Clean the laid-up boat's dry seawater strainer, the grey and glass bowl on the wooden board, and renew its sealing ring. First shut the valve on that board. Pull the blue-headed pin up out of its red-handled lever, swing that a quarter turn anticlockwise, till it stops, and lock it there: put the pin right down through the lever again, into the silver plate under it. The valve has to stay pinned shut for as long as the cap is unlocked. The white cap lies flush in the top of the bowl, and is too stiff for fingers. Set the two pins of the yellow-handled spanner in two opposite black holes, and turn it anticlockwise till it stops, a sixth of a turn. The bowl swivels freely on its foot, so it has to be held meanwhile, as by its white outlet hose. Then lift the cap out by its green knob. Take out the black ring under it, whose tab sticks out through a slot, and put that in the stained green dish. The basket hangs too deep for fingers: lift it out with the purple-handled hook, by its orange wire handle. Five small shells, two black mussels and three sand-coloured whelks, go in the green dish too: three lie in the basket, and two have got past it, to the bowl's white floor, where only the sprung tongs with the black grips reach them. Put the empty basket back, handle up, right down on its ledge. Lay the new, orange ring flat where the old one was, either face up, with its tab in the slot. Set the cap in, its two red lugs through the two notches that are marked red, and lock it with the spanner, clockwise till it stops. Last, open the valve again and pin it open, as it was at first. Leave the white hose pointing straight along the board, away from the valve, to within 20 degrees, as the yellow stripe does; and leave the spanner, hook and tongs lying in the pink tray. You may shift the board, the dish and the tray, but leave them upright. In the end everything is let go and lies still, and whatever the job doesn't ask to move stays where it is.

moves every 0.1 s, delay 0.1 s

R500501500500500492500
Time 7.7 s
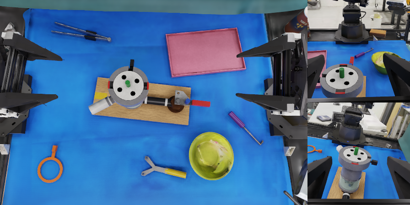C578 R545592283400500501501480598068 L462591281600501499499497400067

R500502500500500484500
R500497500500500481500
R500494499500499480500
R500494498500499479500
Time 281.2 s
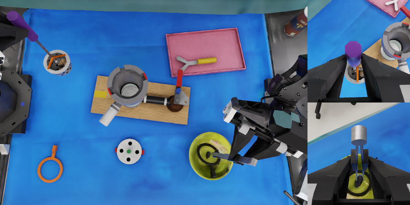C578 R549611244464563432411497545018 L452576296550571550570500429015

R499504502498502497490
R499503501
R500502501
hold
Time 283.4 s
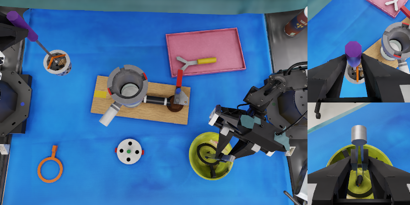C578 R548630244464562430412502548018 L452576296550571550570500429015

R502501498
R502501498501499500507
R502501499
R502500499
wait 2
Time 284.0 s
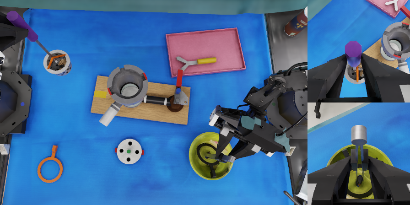C578 R548630243464562430412502547018 L452576296550571550570500429015

R501500499500499500508
hold
hold
hold
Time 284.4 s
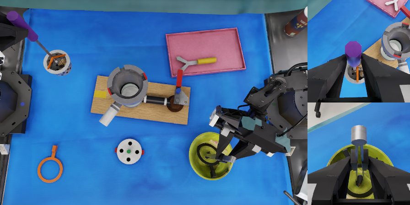C578 R548630243464562430412501547019 L452576296550571550570500429015

R500500500500500500514
hold
R499500500500500500494
R499499500500500500488
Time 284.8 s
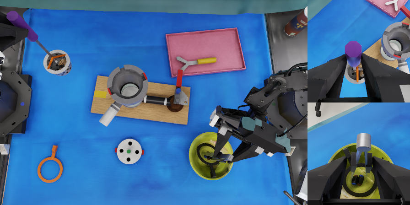C578 R548631243464562430411501546029 L452576296550571550570500429015

R499499500500500501492
R498499500
R496478500500501503495
R494457499500500505495
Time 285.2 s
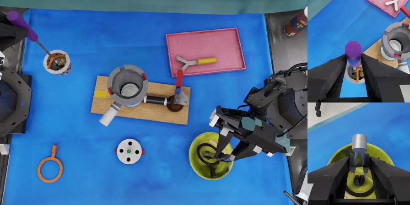C578 R548630243464563431412502547022 L452576296550571550570500429015

R496439499500500503478
R501433500500499500490
R502455501501499500486
R500475501501499502486
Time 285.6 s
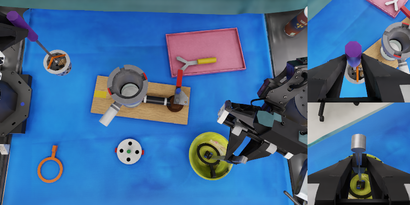C578 R548614243465563430412504547015 L452576296550571550570500429015

R498489501501500503486
R497492501
R496492500
R496492500
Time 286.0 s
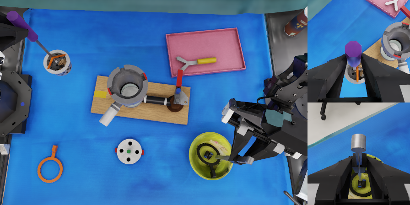C578 R549611243466563430411503546015 L452576296550571550570500429015

R497493501
R499496500
R499498500
hold
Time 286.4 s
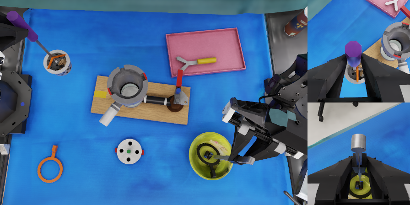C578 R548610243464563431411501546015 L452576296550571550570500429015

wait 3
R498501516502502494490
R497502530503503489490
R497503532503503489490
R497510536505505486490
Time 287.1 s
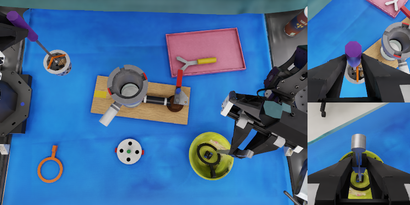C578 R548609248468566432412506548015 L452576296550571550570500429015

R498516537506505483490
R499515530505504485490
R498516533505504485490
R499518535506504484490
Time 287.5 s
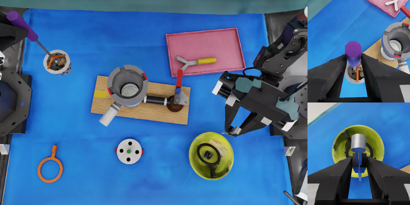C578 R547613259476575438417517553015 L452576296550571550570500429015

R499515530505504487490
R499515532506505486490
R499516535507505484490
R499514531506505487490
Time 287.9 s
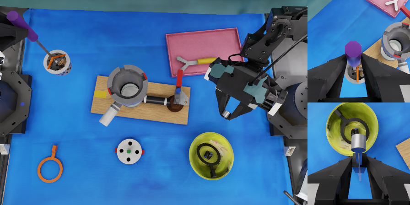C578 R547617269487582445423527558015 L452576296550571550570500429015

R500515533506505487490
R500517536507506485490
R501514531506505487490
R500514533507505487490
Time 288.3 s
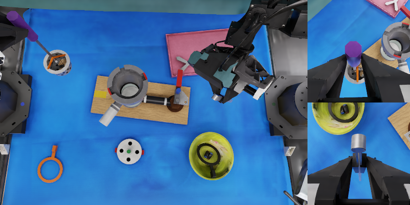C578 R546622279498588452432534565015 L452576296550571550570500429015

R500516535508505486490
R501514530507505488490
R502514533508505488490
R501515536509506486490
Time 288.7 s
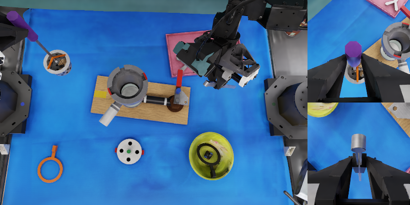C578 R545627289508591460441537572015 L452576296550571550570500429015

R502513531507505488490
R502514533508505488490
R502514536510506487490
R502512531508505489490
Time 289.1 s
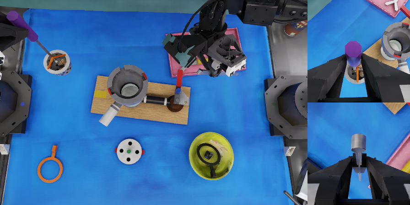C578 R545631300519593468452537579015 L452576296550571550570500429015

R502513533509505489490
R502515537510506487490
R503512532509505489490
R503512534509505489490
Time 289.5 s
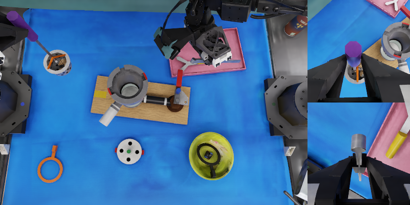C578 R544636310530592477462534586015 L452576296550571550570500429015

R502513537511506488490
R504510531509505489490
R505511533510505489490
R504513538512506487490
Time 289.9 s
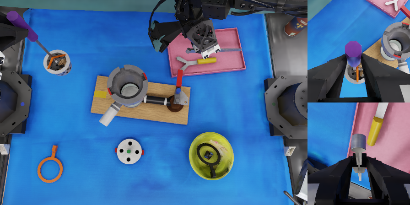C578 R543641320541590485471528592015 L452576296550571550570500429015

R504510532510505490490
R506511534511505489490
R506513537512505487490
R506510529509504489490
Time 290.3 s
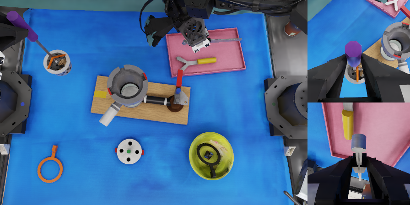C578 R543646330551586494480519596015 L452576296550571550570500429015

R506515522510504490490
R505518517511504490490
R505521515510503490490
R505513511507501493490
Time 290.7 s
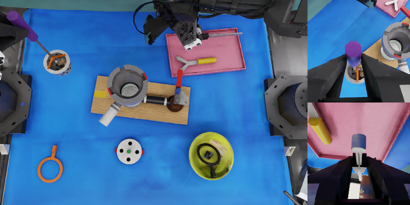C578 R543653337561579500487510599015 L452576296550571550570500429015

R503510507504500496490
R501509504503499499490
R500509503
R501507503
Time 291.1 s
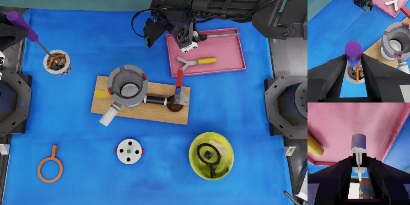C578 R543658339564577502489506599015 L452576296550571550570500429015

R502506503501499500490
R502505503
R502504503502500500490
R502505502
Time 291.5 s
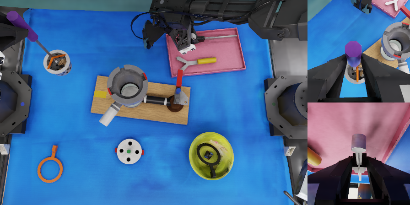C578 R543661339563578503488505599015 L452576296550571550570500429015

R503503503
R503500502
R503497502
R503496502
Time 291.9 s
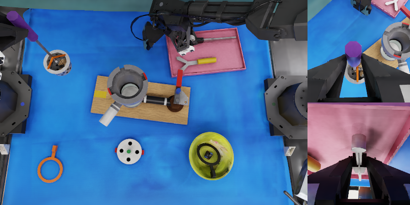C578 R543664339563578503489505599015 L452576296550571550570500429015

R503496502
R503496502
R502497501
R502497500
R502497500
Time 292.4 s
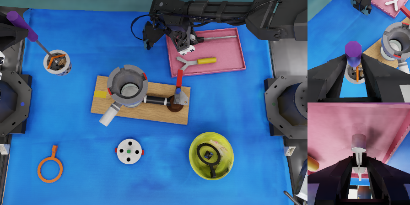C578 R543663340563577504488504599015 L452576296550571550570500429015

R502498500
R501498500
R500497501
R500497501
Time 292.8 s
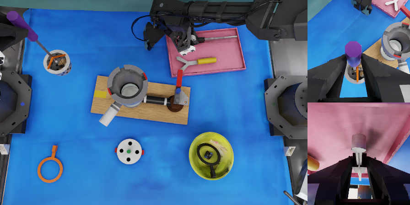C578 R543663340564577504488504599015 L452576296550571550570500429015

R500498501
hold
hold
hold
R500500500500500501519 L504496487500508499490
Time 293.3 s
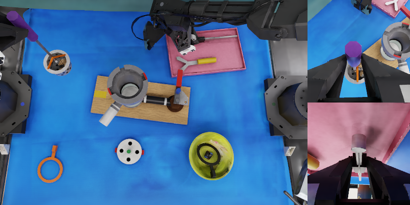C578 R543663340563577504488504599015 L452576296550571550570500429015

R499500500500500501519 L507493475499516498490
R499500500500500501514 L512492467499522498490
L514490466499524499490
R498493501501500502500 L519491470500524499490
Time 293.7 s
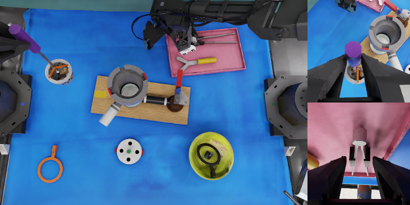C578 R543663340563578505488504599032 L455575289558571540557500418015

R496486502501500503500 L524492474500524499490
R495480502501500503500 L529494480499523499490
R495478502501500503500 L532494486498522499490
R491472498496498506500 L534494491497522498490
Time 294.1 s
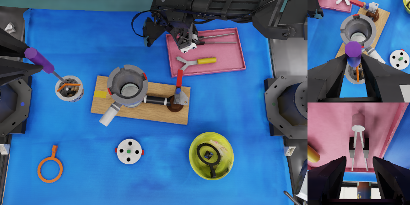C578 R543658340561579505488502599032 L463574281567571521529502404015

R486467494491497510500 L535494493497522498490
R483468490486496512500 L536496497497521497490
R483473489484495514500 L536497499496522498490
R483477488484495514500 L534496504496522497490
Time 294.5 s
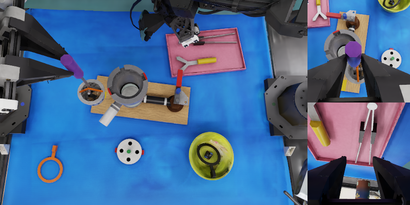C578 R538648337553585498483513598032 L475575279569572501500501400015

R482479487484495515500 L532497509496521497490
R481480486484495515500 L528498514496521497490
R480479486484495516500 L525500517495521498490
R480480486485495517507 L519499522495521498490
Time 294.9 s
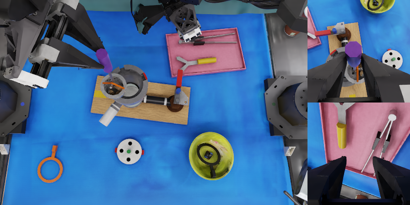C578 R533642332539591484473528592032 L486577284567572481472501404015

R480480486485495517507 L516500524495522498490
R480480485485495517508 L509496514496514497490
R479479485485494518505 L504492504496506497490
R479479485486494519508 L502488495497502496490
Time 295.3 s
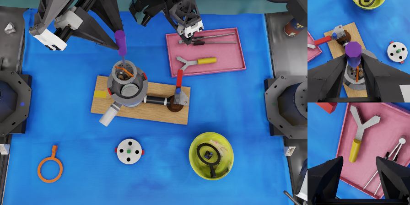C578 R527636326524592469461538584041 L490580292561572466453498412015

R479478486487495519506 L501488493498502496490
R478479486487495519507 L501489494498501497490
R478479485487495519505 L501489494498501497490
R478479485487496520507 L500492495
